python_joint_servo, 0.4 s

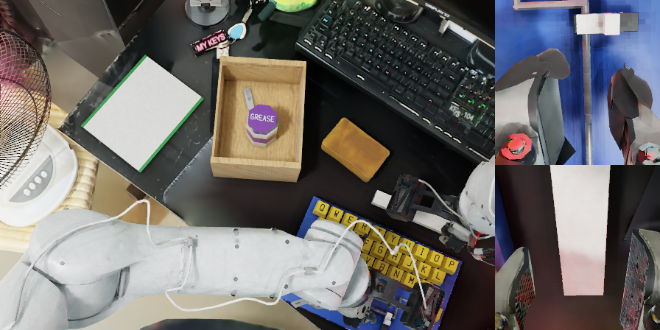R joints 21 -77 -88 -79 4 -21 9, 413 -307 40, 0 0 -100, 97 -25 0, 45. L joints 31 -94 5 -69 45 -24 -45, 257 -191 52, -11 -46 -88, -97 25 0, 19. Camera 186 4 1079, 25 4 -97, 17 -98 0
right.servo_j([0.362, -1.337, -1.533, -1.383, 0.062, -0.374, 0.158])
right.gripper.move(0.045)
left.servo_j([0.534, -1.646, 0.086, -1.206, 0.786, -0.424, -0.778])
left.gripper.move(0.019)

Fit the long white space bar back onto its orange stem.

right.servo_j([0.330, -1.341, -1.526, -1.355, 0.064, -0.367, 0.154])
right.gripper.move(0.043)
left.servo_j([0.550, -1.659, 0.100, -1.159, 0.810, -0.435, -0.739])
left.gripper.move(0.018)
